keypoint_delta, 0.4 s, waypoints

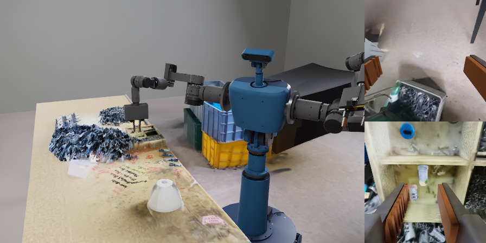R -266 746 1914, 0 100 0, 94 0 35, 23. L 638 454 1218, -36 74 -56, -52 35 78, 68. Base. Camera 815, 0 34 94, 100 0 0

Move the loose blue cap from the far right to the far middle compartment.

R499482499505501502497501499 L500500500 B500500501
